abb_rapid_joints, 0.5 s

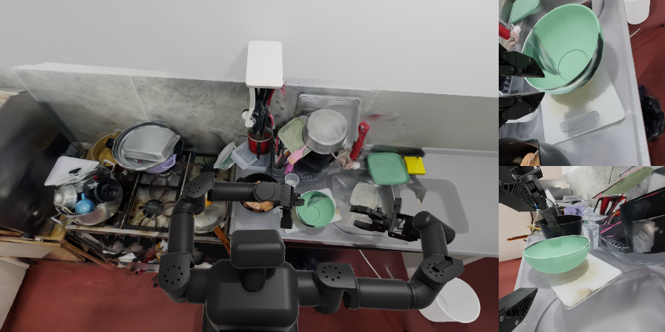R joints -67 -93 82 -74 -119 71 45, 363 -422 137, 39 81 -44, -19 -40 -90, 108. L joints -88 7 -96 -93 -30 -4 -62, 429 -202 110, 31 -37 -88, 17 93 -32, 25. Camera -154 10 1321, 54 2 -84, 4 -100 1
T_ROB_R: MoveAbsJ [-66.9,-92.7,81.8,-73.5,-118.7,70.5,44.6], vmax, fine, tool0;
T_ROB_R: g_MoveTo 108.0;
T_ROB_L: MoveAbsJ [-87.9,6.8,-95.8,-93.4,-29.8,-3.7,-61.6], vmax, fine, tool0;
T_ROB_L: g_MoveTo 24.5;

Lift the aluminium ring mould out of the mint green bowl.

T_ROB_L: MoveAbsJ [-90.7,12.7,-88.8,-100.7,-25.7,-5.5,-67.6], vmax, fine, tool0;
T_ROB_L: g_MoveTo 25.7;
